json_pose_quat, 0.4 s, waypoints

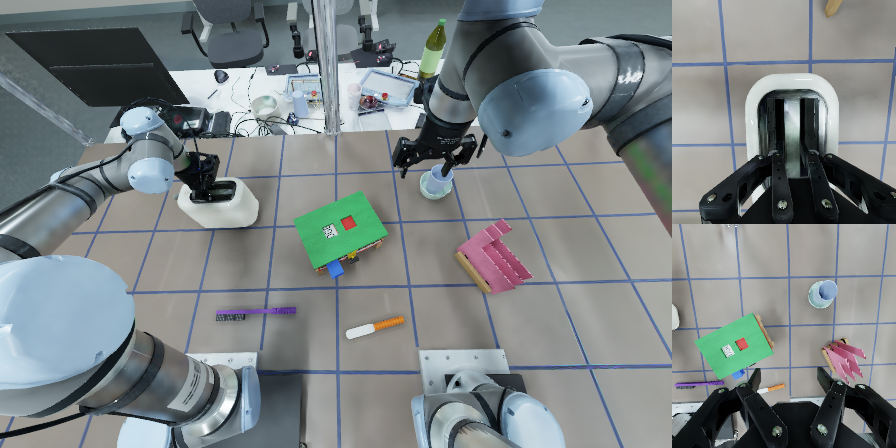R 498 -215 373, -1 -1 -100, -1 -100 1, 87. L 615 417 145, -1 0 -100, -100 -1 1, 29. Camera 181 -34 810, 42 3 -91, -2 -100 -5
{"right": {"position": [0.498, -0.215, 0.373], "rotation": [0.005, 1.000, -0.005, -0.004], "gripper": 0.087}, "left": {"position": [0.615, 0.417, 0.145], "rotation": [0.003, 0.710, -0.705, -0.001], "gripper": 0.029}}

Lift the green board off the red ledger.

{"right": {"gripper": 0.088}, "left": {"position": [0.603, 0.375, 0.221], "rotation": [0.001, 0.710, -0.705, 0.000]}}
